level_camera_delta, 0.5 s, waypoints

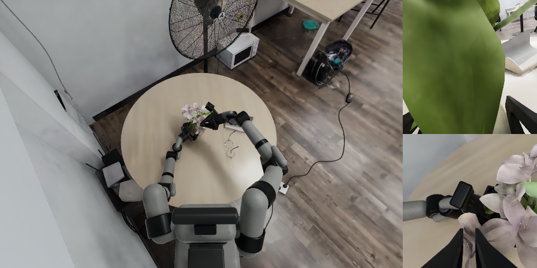R -19 1001 622, -88 47 0, 20 38 90, 12. L -54 1128 688, 74 -5 67, 66 22 -72, 69. Camera 1201, -2 87 49, 100 2 0

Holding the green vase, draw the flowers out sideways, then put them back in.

R499513497501500498494 L498506499498500500498
